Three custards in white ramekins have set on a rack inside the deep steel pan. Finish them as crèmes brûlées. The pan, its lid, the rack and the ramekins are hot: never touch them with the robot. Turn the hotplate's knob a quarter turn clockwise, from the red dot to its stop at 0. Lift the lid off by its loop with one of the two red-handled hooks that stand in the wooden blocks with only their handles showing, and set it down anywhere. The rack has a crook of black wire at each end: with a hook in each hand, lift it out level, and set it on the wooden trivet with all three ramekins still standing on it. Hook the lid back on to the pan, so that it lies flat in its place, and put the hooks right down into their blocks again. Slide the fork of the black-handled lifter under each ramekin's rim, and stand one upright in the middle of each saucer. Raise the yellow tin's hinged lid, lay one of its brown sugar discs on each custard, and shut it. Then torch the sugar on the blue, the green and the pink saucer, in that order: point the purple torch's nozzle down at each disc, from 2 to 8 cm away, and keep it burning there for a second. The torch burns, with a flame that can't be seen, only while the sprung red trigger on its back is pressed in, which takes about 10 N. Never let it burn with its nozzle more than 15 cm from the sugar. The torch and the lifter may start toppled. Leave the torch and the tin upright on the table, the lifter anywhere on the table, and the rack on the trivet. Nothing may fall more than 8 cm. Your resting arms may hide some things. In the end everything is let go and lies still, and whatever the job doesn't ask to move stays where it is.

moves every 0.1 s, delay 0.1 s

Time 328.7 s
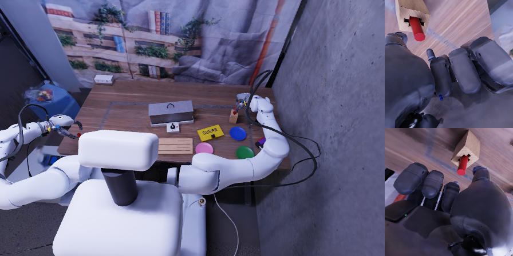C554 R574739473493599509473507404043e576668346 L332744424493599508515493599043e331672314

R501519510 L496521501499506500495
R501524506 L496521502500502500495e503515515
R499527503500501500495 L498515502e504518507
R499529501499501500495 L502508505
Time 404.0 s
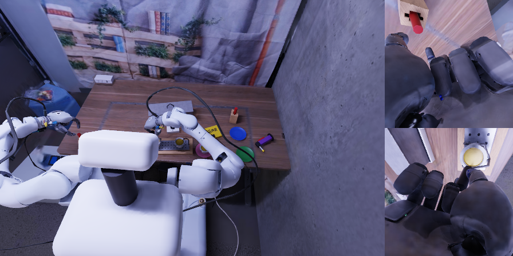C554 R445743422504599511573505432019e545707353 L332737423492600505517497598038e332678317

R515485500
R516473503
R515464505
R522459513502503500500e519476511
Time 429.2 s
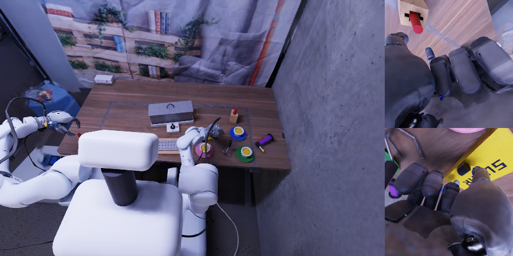C554 R535766439501598519404506473038e504727323 L332737423492600505517497598039e332678317

R501511499
R500506499499500500475
R500503498500500500475
R500501499500500500492
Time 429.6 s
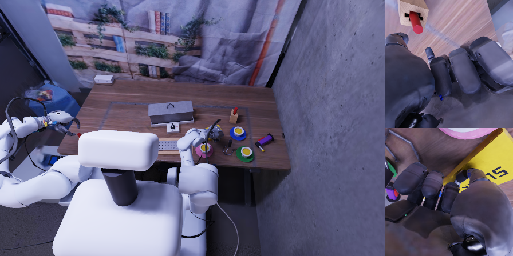C554 R536770439501598519404506473020e504727323 L332737423492600505517497598039e332678317

hold
hold
hold
R499501499500500500506
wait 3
R499496500
R499492501
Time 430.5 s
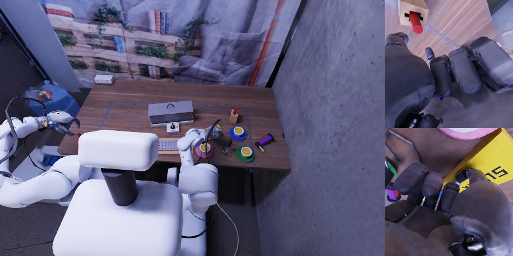C554 R536770438501598519404506473019e504727323 L332737423492600505517497598039e332678317

R497481507
R495473513
R492469520
R491470524
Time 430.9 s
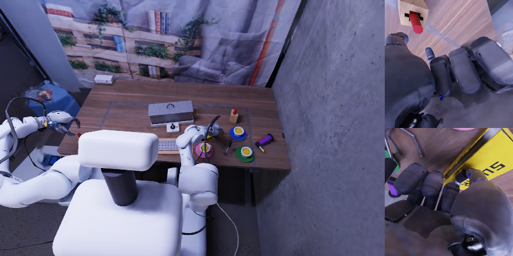C554 R535764440502598518404506473019e504727327 L332737423492600505517497598039e332678317

R490475528
R490479530
R489485532
R488489534
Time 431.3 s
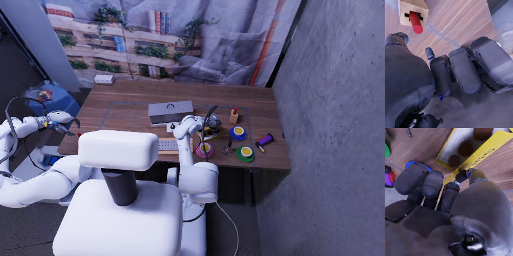C554 R531755450501598519404506473019e501723337 L332737423492600505517497598039e332678317

R488496533
R489502531
R492505522
R495506514
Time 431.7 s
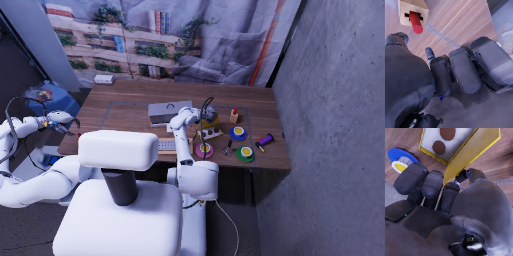C554 R526753463501598520404507473019e498718348 L332737423492600505517497598039e332678317

R499505506499500500518
R500504501499500501518e504499504
R501503499499500501509
hold
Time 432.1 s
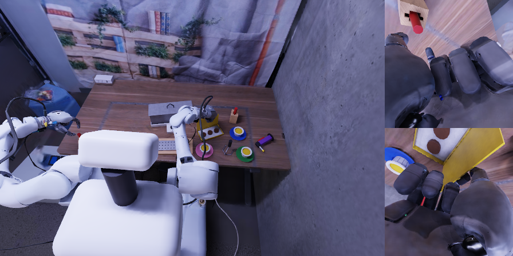C554 R526755465501598519404506473030e498716351 L332737423492600505517497598039e332678317

R499499501
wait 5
R499493500
R499487500
R503476498500493500500
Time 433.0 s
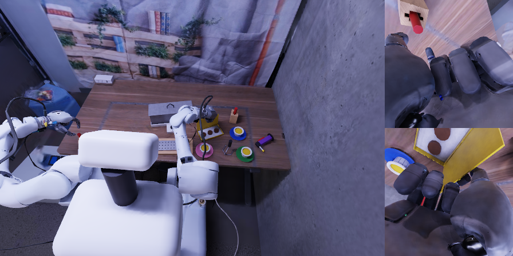C554 R526754465501598518404505473031e499717350 L332737423492600505517497598039e332678317

R507471495500486500500
R521478484500476500506
R528489477499469501506
R541495470500468500507
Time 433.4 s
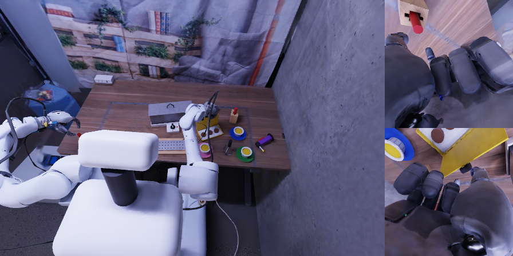C554 R527746462493599516415502447034e512721343 L332737423492600505517497598039e332678317

R543496470500468499500
R541509473500470499505
R537521479499473499500
R527542487498478499500
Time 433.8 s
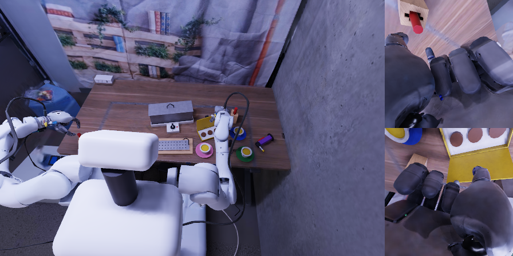C554 R537747453485598511450501414040e538722326 L332737423492600505517497598039e332678317

R519554493498481499500
R509547495498486500500
R507534497498491500500
R502514501500496500500
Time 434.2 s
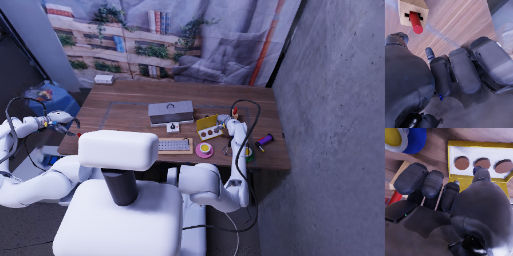C554 R543764450483598505472500404041e548718323 L332737423492600505517497598039e332678317

R501505500
hold
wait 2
R502503502
R504506503
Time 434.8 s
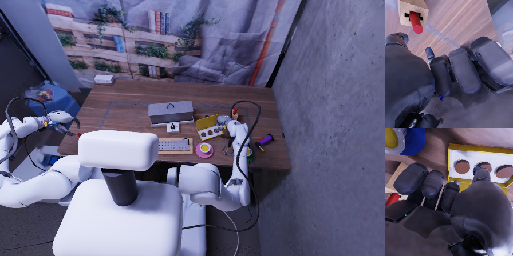C554 R543766450483598505475500403041e549717324 L332737423492600505517497598039e332678317

R505512504
R505516506
R502518504
R500517502
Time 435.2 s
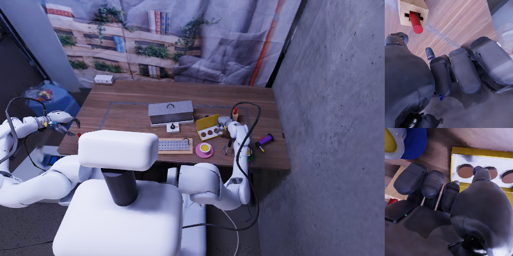C554 R545771452483598505474500403041e549717325 L332737423492600505517497598039e332678317

R498512501
R498508501
R499503502500500500460
R499503500499500500460
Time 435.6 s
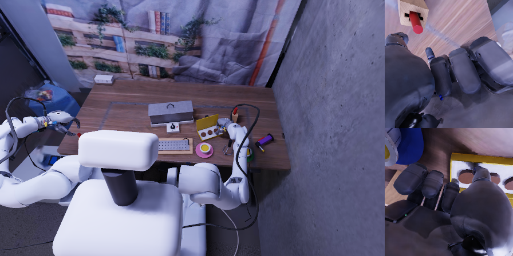C554 R545775452483598505474501403036e548717326 L332737423492600505517497598039e332678317

R499502499499500500472
R499502499499500500472
R499502499499500500472
R500502499
R500502499
R499502499
R499502499
R499502499
R500502499
R500502499
R499502499
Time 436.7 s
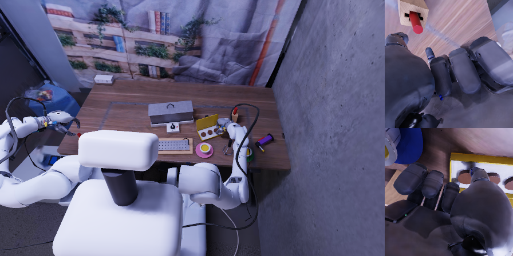C554 R544775453483598505475500403031e548717327 L332737423492600505517497598039e332678317

R500502499
R500502499
R500502499
R500502499
R500502499
R500502499
R500502499
R500502499
R501495498
R503489497
R512475489
R522462483
R534456473
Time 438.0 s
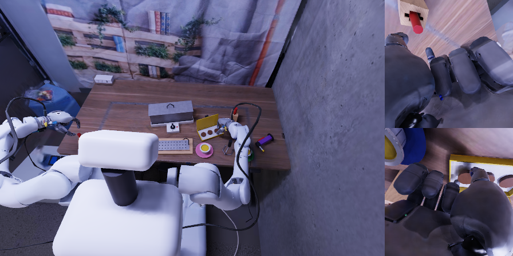C554 R546770449483598502475498403031e550716324 L332737423492600505517497598039e332678317

R539457464
R544465458
R545472456
R548483453e518482460
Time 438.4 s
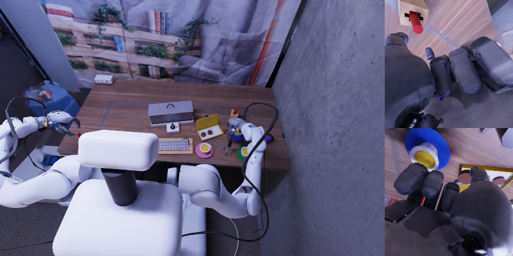C554 R560756435482598503475499403031e557712312 L332737423492600505517497598039e332678317

R550491451e517481461
R550498449
R548500450
R538498463
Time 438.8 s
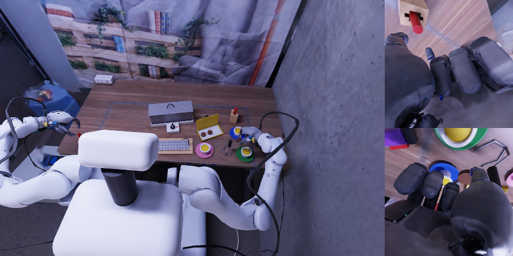C554 R577753416483598503476499403031e562706299 L332737423492600505517497598039e332678317

R528497475
R513496489
R506497497
R501496501
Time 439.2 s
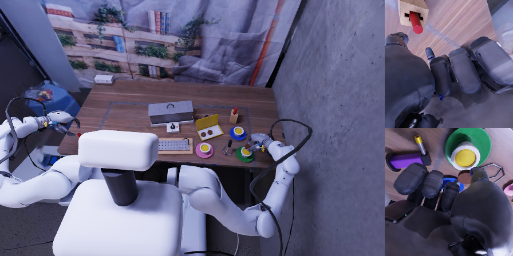C554 R585754407483599503475499403031e563703294 L332737423492600505517497598039e332678317

R501496502
R501496502
R500496502
R500496502
R500496502
R500496502
R500496502
R500497501
R501498501
hold
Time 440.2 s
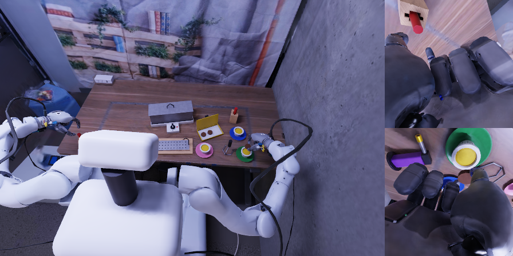C554 R585753407483599504475499403031e563703294 L332737423492600505517497598039e332678317

hold
R501503500
R501506499
R502514498
R501520498
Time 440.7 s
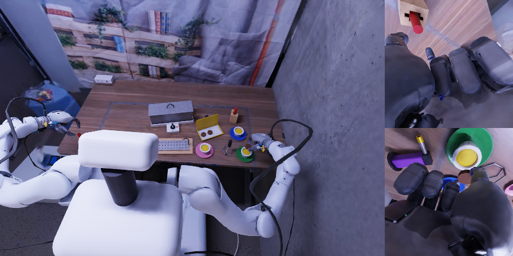C554 R586754407484599504475500403031e563704294 L332737423492600505517497598039e332678317

R500522498
R499519499
R499513500
R499508500
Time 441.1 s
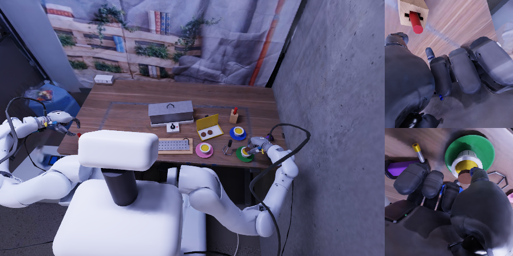C554 R587761406484599504474500403031e562705295 L332737423492600505517497598039e332678317

R499503501501500500515
R500502501500500500515
R500501500500500500515
hold
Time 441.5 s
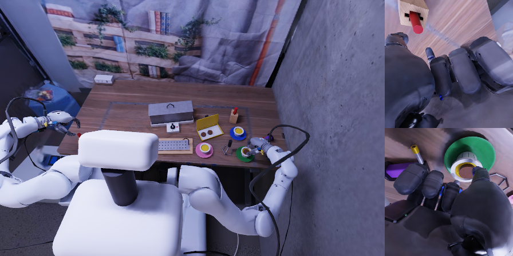C554 R587763406483599504474500403039e562705295 L332737423492600505517497598039e332678317

hold
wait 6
R499495501
R499489501
R491477507
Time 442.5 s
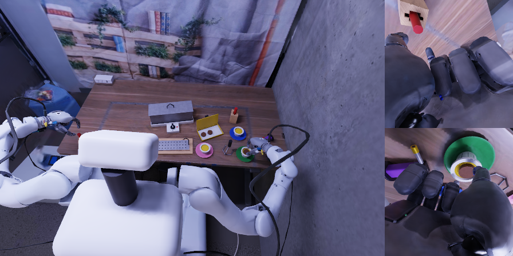C554 R586762406483598504474500403041e562705295 L332737423492600505517497598039e332678317

R484470512500501499500
R470465522500501498500
R460465527499502497500
R452465532500502497500
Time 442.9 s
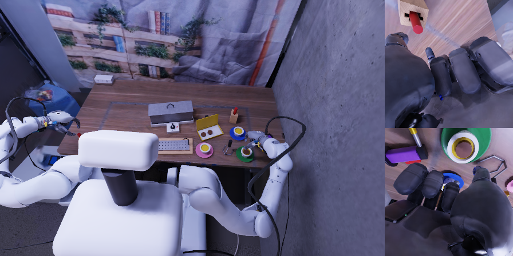C554 R579751412485599503471499404041e561706295 L332737423492600505517497598039e332678317

R450466533501501497500
R448478534500501498500
R447488536500502497500e502503526
R446508535500502498500e499504525
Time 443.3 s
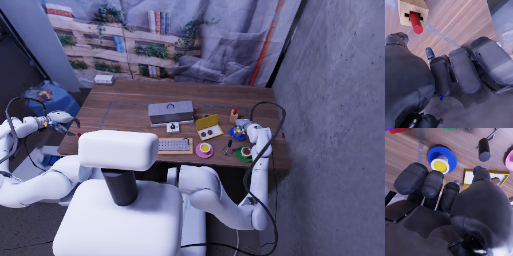C554 R562741425490599503466499406041e559709302 L332737423492600505517497598039e332678317

R448523531499501498500
R451538527498500499500
R453542527499500499500
R457545525
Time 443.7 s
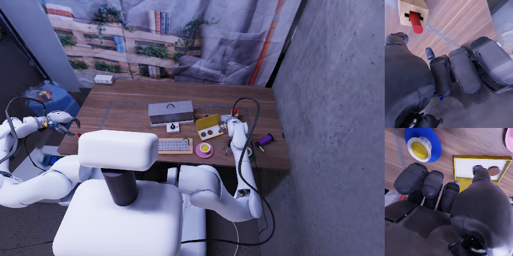C554 R545750437494600503463501407041e556713311 L332737423492600505517497598039e332678317

R458543524499500500500
R469532518
R477522511499500500500
R490510506
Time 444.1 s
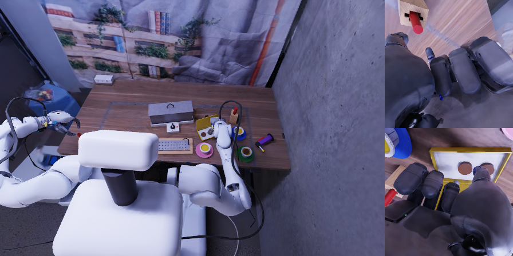C554 R532765445495600503463500407041e549718318 L332737423492600505517497598039e332678317

R495504502
hold
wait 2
R502503502
R504506503
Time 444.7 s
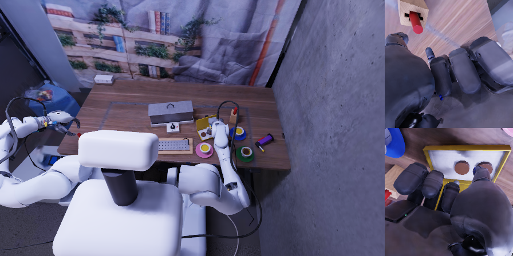C554 R531766446495600502462500407041e548718320 L332737423492600505517497598039e332678317

R506511504
R507515505
R504518503
R501518502
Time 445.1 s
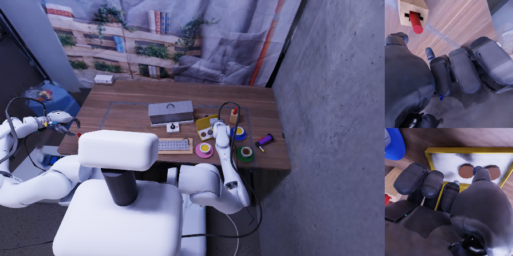C554 R533771448495600503462501407041e548718321 L332737423492600505517497598039e332678317

R499514500
R499509500
R499504500499500500460
R499503499499500500460
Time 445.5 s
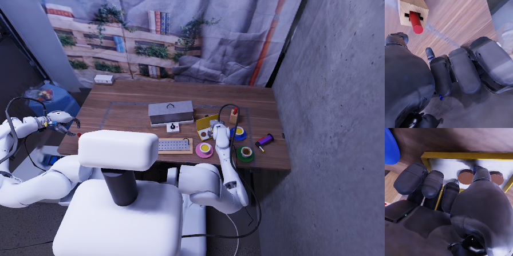C554 R533775449495600503462500407036e547719321 L332737423492600505517497598039e332678317

R500502499499500500472
R500502498499500500472
R500502498499500500472
R499502498
R499502498
R500502498
R500502498
R499502498
R499502498
R500502498
R500502498
R499502498
R499502498
R500502498
R500502499
R499502498
R499502498
R499502498
R500502498
R500502498
R499502498
R499502498
R500502498
R500502498
R499502498
R500502498
R500502498
R499502499
R500497498
R501491498
R513482499
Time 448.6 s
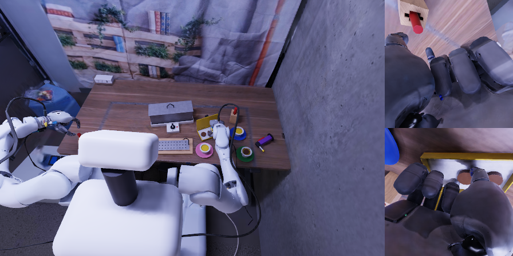C554 R533775448495600501462499407032e547718322 L332737423492600505517497598039e332678317

R526474500
R546473500
R556475499
R566479498
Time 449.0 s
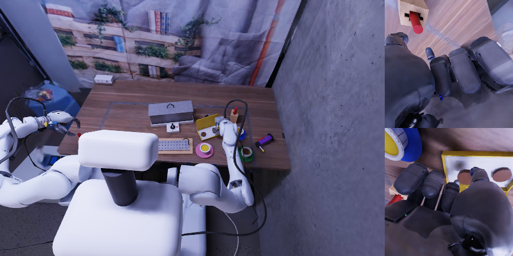C554 R543766448494600501463499407032e553715321 L332737423492600505517497598039e332678317

R567480498
R565480499
R562479500
R547483501e518480503
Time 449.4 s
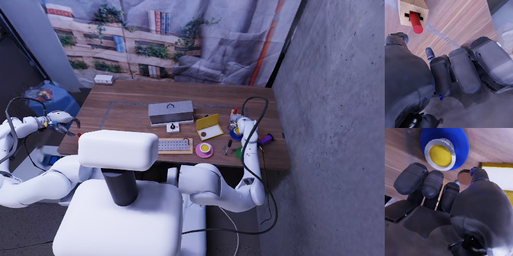C554 R567759447494600501463498407032e561708321 L332737423492600505517497598039e332678317

R533488501e513485502
R515494500
R506497501
R501497501
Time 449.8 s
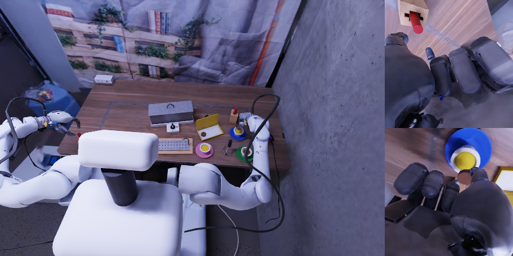C554 R577756446495600501462499407032e566703322 L332737423492600505517497598039e332678317

R501497501
R500498501
R500498501
R500498501
R500498501
R501498501
R500498501
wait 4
R503503499
R505507498
R506515496
R506521495
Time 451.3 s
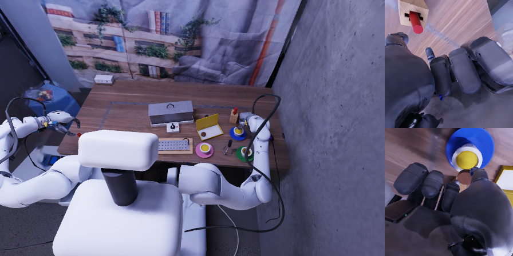C554 R578756447495600502462500407032e566703322 L332737423492600505517497598039e332678317

R504520495
R501516496
R500509498500500500515
R499505498500500500515
